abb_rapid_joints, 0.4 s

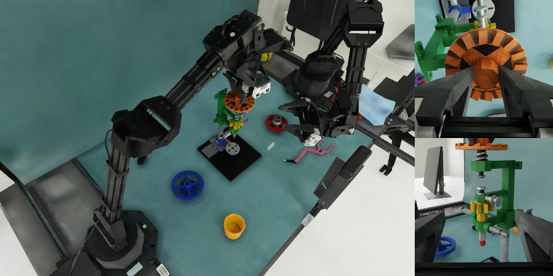R joints 45 21 34 -99 101 143, -102 -84 210, 67 70 26, 72 -70 2, 66. L joints 0 24 -46 0 113 9, -7 17 301, -1 2 -100, -98 18 1, 22. Camera -332 450 824, 43 -42 -80, -69 -72 0
T_ROB_R: MoveAbsJ [45.5,21.4,33.6,-99.3,101.4,142.8], vmax, fine, tool0;
T_ROB_R: g_MoveTo 65.5;
T_ROB_L: MoveAbsJ [-0.5,23.6,-45.5,-0.4,112.8,9.3], vmax, fine, tool0;
T_ROB_L: g_MoveTo 21.7;

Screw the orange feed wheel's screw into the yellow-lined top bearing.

T_ROB_R: g_MoveTo 66.3;
T_ROB_L: MoveAbsJ [-0.1,25.4,-48.0,-0.2,114.3,37.7], vmax, fine, tool0;
T_ROB_L: g_MoveTo 5.4;
